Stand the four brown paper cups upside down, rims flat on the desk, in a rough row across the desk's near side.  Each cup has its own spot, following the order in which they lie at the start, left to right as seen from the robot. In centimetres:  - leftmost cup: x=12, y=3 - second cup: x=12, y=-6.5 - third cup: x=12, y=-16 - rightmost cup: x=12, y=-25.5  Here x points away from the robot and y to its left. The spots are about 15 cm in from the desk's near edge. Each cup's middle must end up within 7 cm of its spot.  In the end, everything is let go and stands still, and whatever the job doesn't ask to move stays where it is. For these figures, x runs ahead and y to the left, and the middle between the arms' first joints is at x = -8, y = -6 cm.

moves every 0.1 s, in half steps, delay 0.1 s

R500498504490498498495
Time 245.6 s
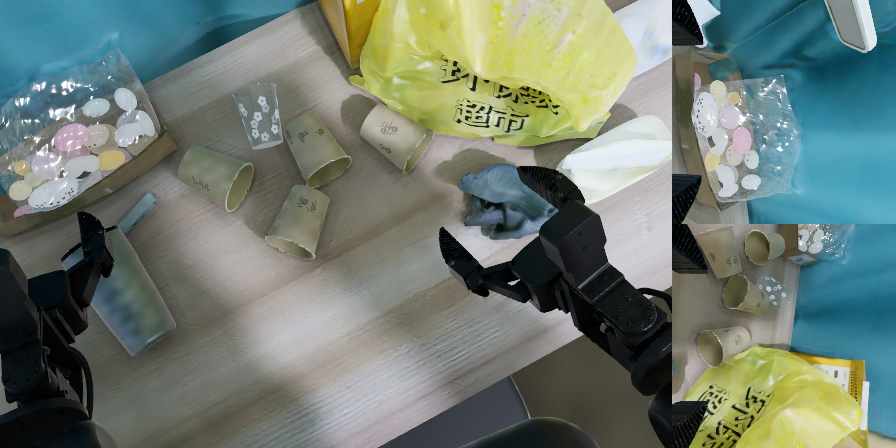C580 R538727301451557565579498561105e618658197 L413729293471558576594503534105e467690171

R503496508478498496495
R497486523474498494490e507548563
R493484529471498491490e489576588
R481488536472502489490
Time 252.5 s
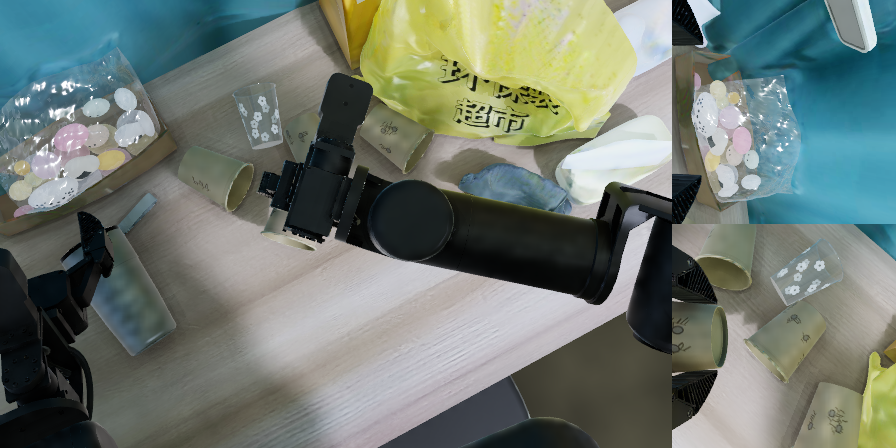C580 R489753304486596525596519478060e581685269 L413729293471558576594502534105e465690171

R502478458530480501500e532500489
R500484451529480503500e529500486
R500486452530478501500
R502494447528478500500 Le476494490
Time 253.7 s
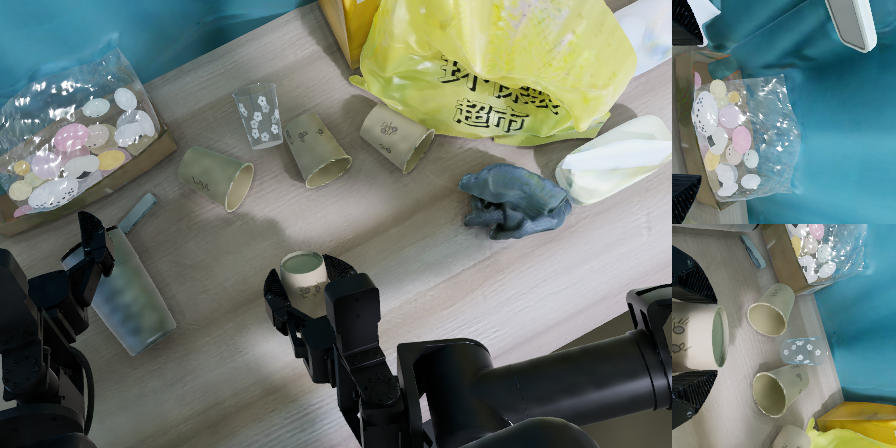C580 R488749280462561569592520533060e593688252 L413729293471558576594503534105e457688167

R504530457529480498500e503506456
R505536461529482498500e497506454
R510542465529484498500
R508542475530480499500
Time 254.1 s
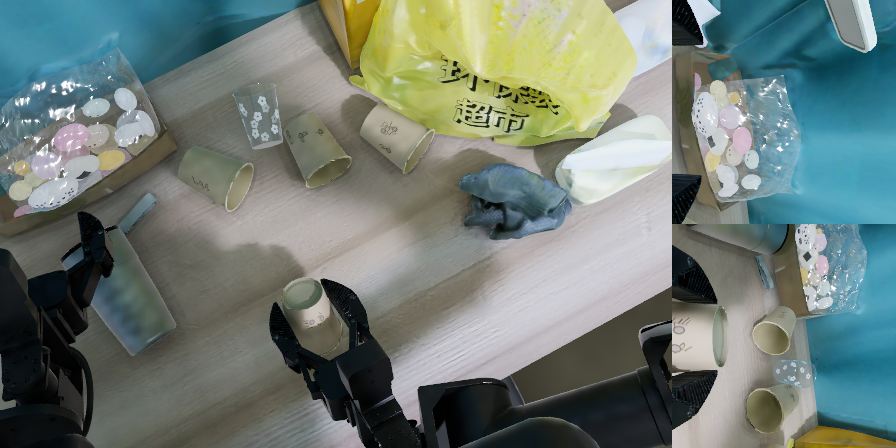C580 R488755273451544575586511549060e591689246 L413729293471558576594503534105e455687167

R506540479529480498500 Le484494496
R507536488524484499507 Le483494495
R502530490520488499500
R503518497512494498500
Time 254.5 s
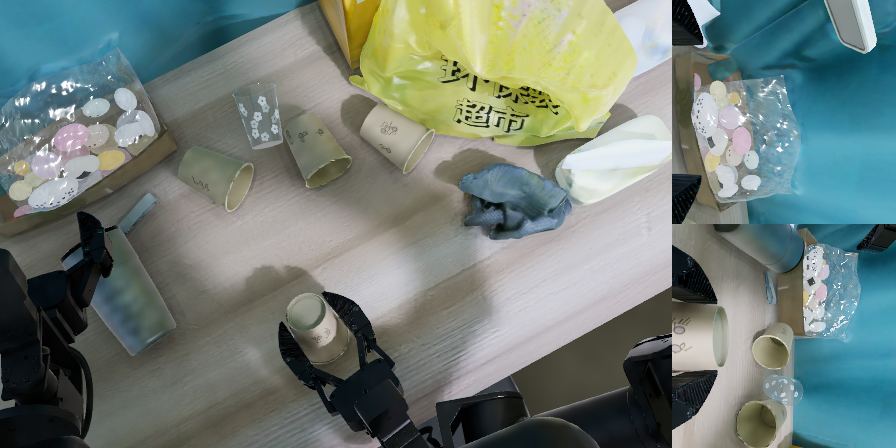C580 R489761270442530576580501560060e587690242 L413729293471558576594503534105e454687166

R500506500
R512512487 L514508508494494493495
R521518474 L526514515488486487495
R527526464 L545516529487482480495
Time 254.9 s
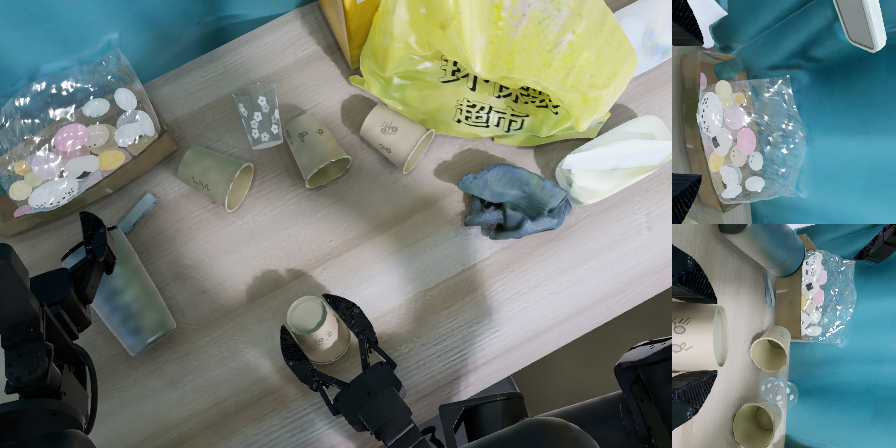C580 R490762269441528576579501561061e585691240 L416732294470563571592500539103e456689172

R530532462 L549516533485480477490e538518584
R520522476 L551520535485480477490e538512588
R509512488 L547522534483480478490
R507508492499500497515 L553524534484478476490
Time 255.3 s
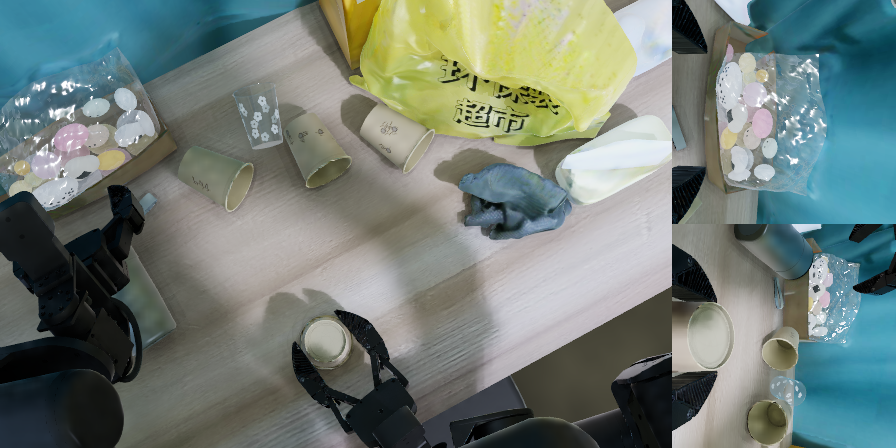C580 R493764265441528576579501561061e584691237 L426737299471576558584492553092e463691188

R507506492499500497515 L551520535484478476490
R510480491499500497512 L546526531481478477490
R511450489500500500505 L547526534483480478490
R509432488 L546524529485484479494
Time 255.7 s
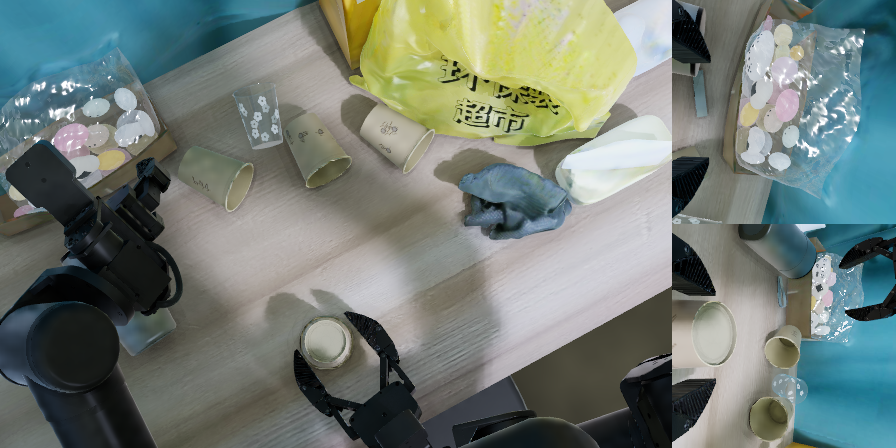C580 R495761263442529576579500561075e589690239 L436742306476587543572486568079e464690202

R510428491 L538522524487486484500
R511428494 L532518522488486487500
R532442502e564476506 L535518520489488485500
R551456512e569470504 L533518520489488485500
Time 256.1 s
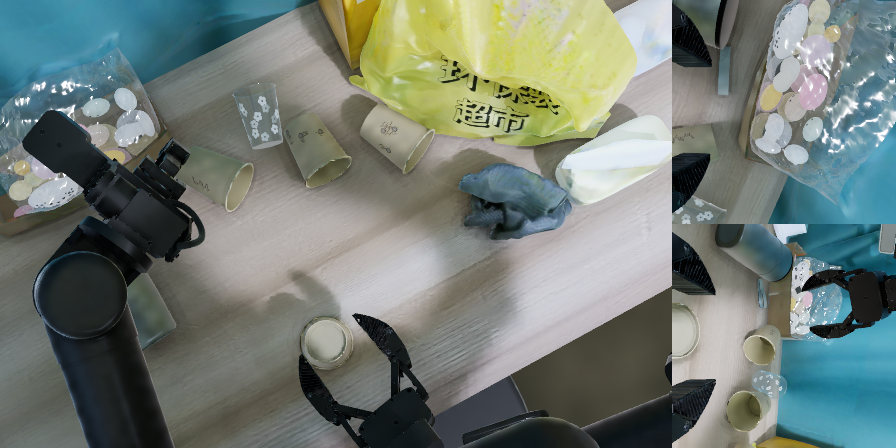C580 R498747262441528575579501562075e601686244 L443746310483593532563485577077e461688210

R565466520 L531518519488488487500
R542474513 L524512516492492493500
R542476514 L520512514493492491500
R553474519 L525516514490488487500e482484529
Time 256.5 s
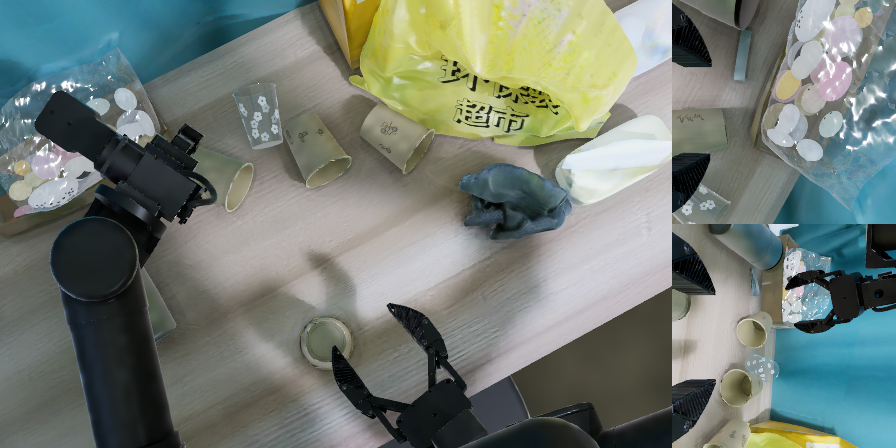C580 R508741266441529575579501561075e612680246 L448750312489596524555486582077e459685216

R558476521 L525514514490488487500
R542480514e538472502 L515510510492492493500
R529476509e533474498 L512508509494494493500
R523474507 L510508506495496496500
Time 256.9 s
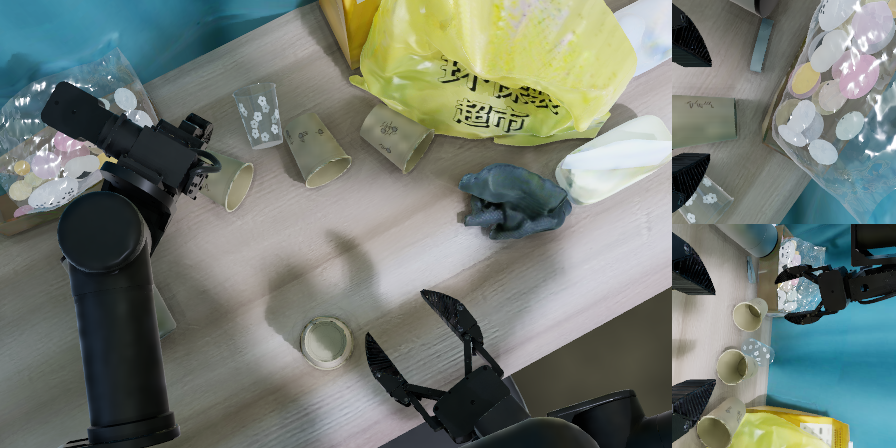C580 R518736269441529575579501561075e620674249 L452752315495598517547487587077e456682221

R519476507 L509506506497496497500e479490509
R517480507 L507506505e474490505
R514484503 L499506502498500499500
R512486503 L504504501
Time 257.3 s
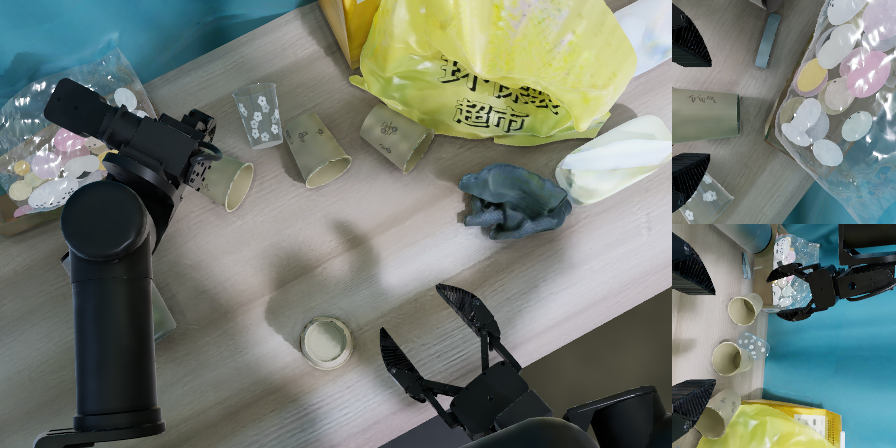C580 R521733270441529575579501561075e623671250 L453754315496599515545488588077e453680223

R509486504 L503502503499498497500
R509488504 L507502505e480490507
R509488504 L507502505499498497500e474488507
R508490501 L499504502
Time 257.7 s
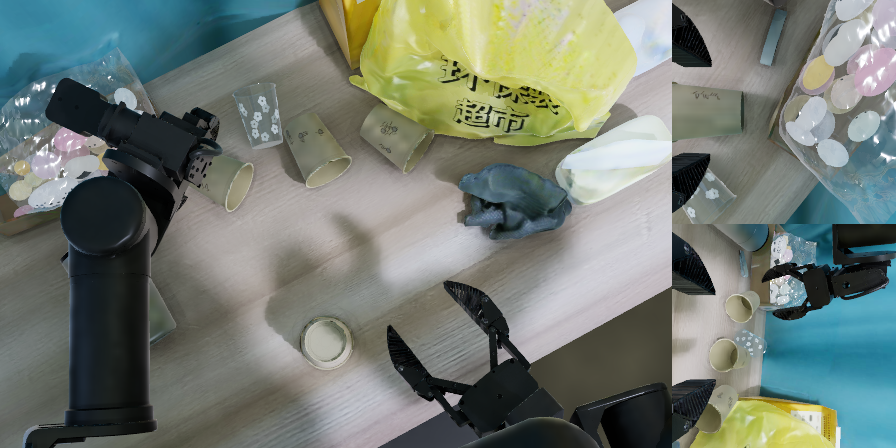C580 R522730271441529575579501561075e625669251 L454754316498599514544488589077e452679224

R504494501e507494492
Re506496491
hold
hold
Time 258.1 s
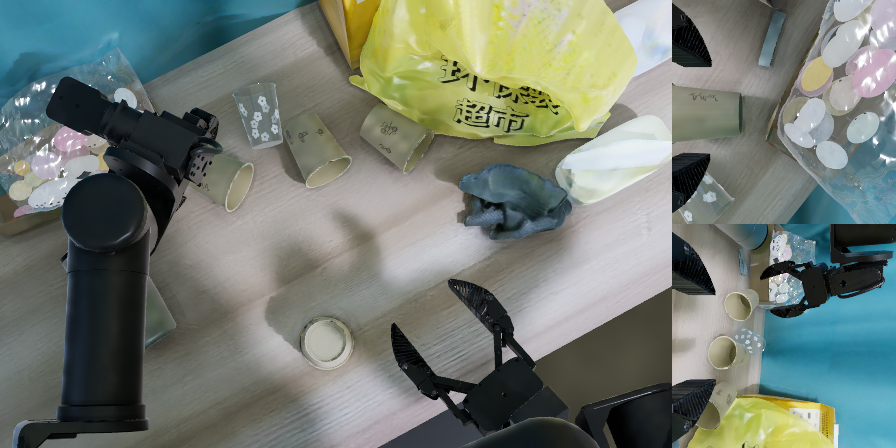C580 R523730271441529576579501561075e626668250 L454754316498599514544488589077e451678225

hold
L504520506
L507540509
L504556506
L501562509e499476534
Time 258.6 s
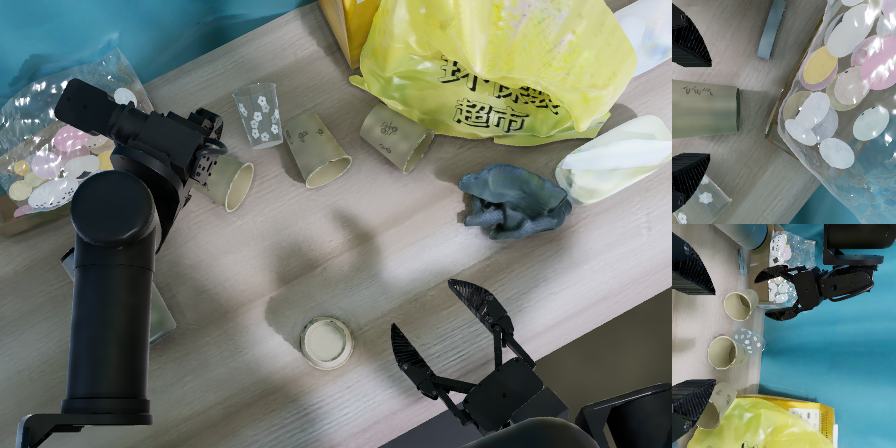C580 R523730271441529576579501561075e626668250 L455763318499599515544487589077e451676229

L498558506e498472538
L490552503
L495540502497502501495
L497530501497502501495
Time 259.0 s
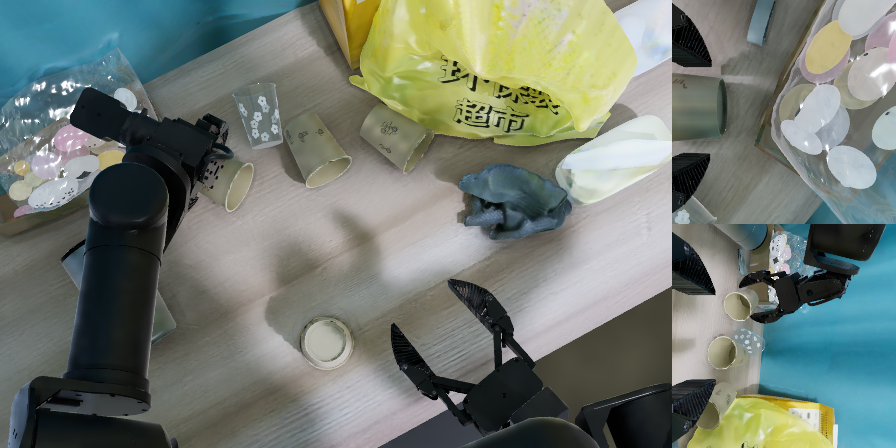C580 R523729271441529576579501561075e626668250 L455772319498599514544488589076e452672234

L497514501500500500490
L494504498499500502490
L498500499500500500490
L498500499500500500490
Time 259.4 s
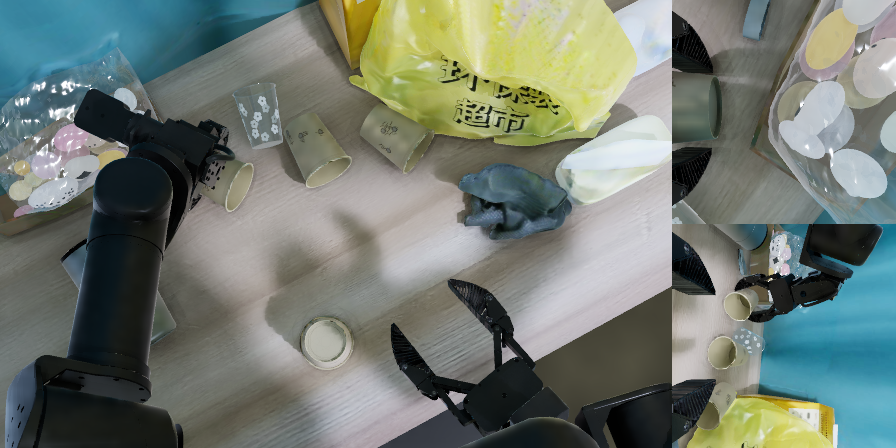C580 R523729271441529576579501561076e626668250 L455774319498599514544488589064e453670237

L498500499500500500490
L498500499500500500490
L498500499500500500490
L499500497500500500495
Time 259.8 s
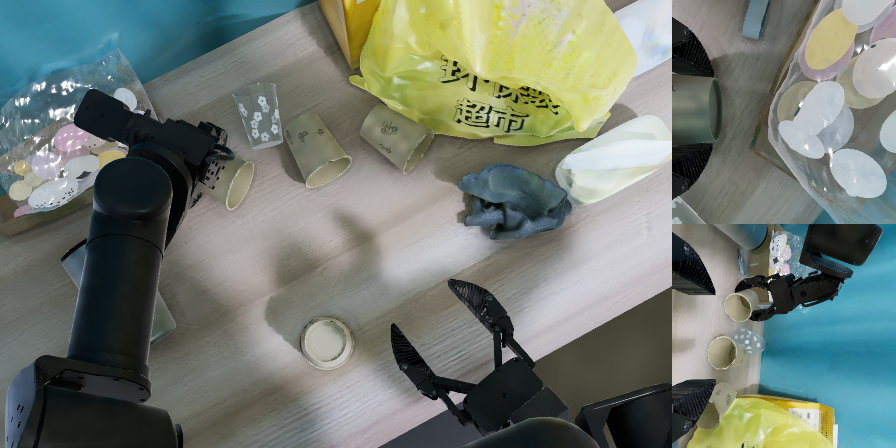C580 R523729271441529576579501561076e626668250 L455774319498599514544488589059e453670237

L501500498500500500495
L501480498500500500495
L500458500500500500505
L503432503
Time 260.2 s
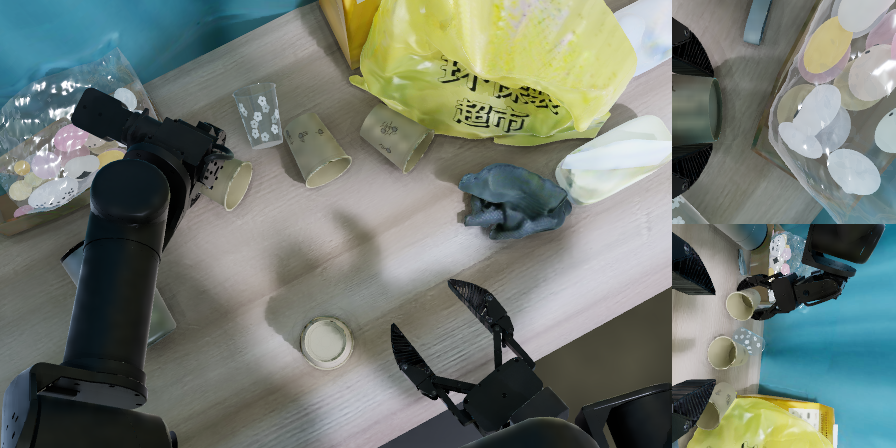C580 R523729271441529576579501561076e626668250 L454770319498599514544489589059e451672234

L503414503
L504446506
L502484505
L501502496
